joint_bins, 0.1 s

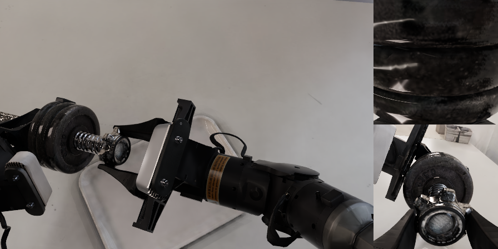R joints 30 104 -54 -56 -46 23, 299 94 183, 26 93 -25, 96 -21 20, 46. L joints -5 85 -15 22 -52 61, 342 219 148, 90 -32 -30, -36 -17 -92, 23. Camera 92 -18 647, 48 5 -88, 11 -99 0

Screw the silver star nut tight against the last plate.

128 128 127 127 128 172 88 129 128 128 129 128 128 0
